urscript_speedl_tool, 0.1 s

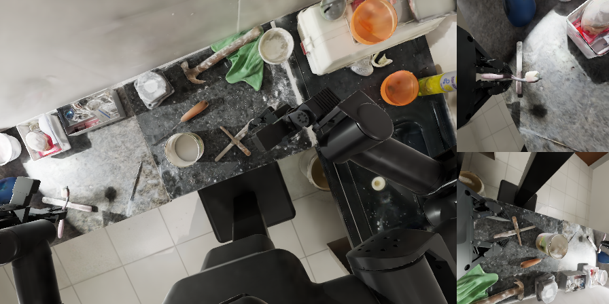R 67 719 -25, -42 87 -26, -52 0 86, 43. L -610 789 -297, -5 98 -19, 98 1 -21, 14. Camera 880, -3 99 -10, 100 3 0

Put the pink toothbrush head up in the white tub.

speedl(in_tool([0.000, 0.000, 0.000, 0.00, 0.00, 0.00]), a=5) # right
rq_move(147) # right
speedl(in_tool([0.032, -0.045, -0.018, 0.22, 0.06, 0.42]), a=5) # left
rq_move(255) # left
